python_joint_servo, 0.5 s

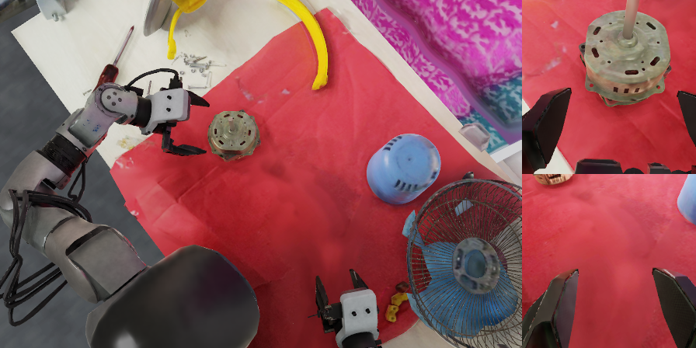R joints -9 -65 19 -31 48 18 25, 226 -83 88, 42 77 -49, 85 -52 -10, 51. L joints 12 62 23 -3 -34 15 -59, 232 264 74, 57 -58 -59, -71 -71 1, 81. Camera 123 -13 949, 15 16 -98, 74 -67 0
right.servo_j([-0.156, -1.128, 0.336, -0.541, 0.835, 0.321, 0.431])
right.gripper.move(0.051)
left.servo_j([0.215, 1.076, 0.402, -0.058, -0.598, 0.262, -1.030])
left.gripper.move(0.081)

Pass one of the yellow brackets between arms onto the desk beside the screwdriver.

right.servo_j([0.165, -1.068, 0.170, -0.291, 0.778, 0.100, 0.315])
right.gripper.move(0.050)
left.servo_j([0.220, 1.080, 0.411, -0.052, -0.607, 0.259, -1.042])
left.gripper.move(0.082)
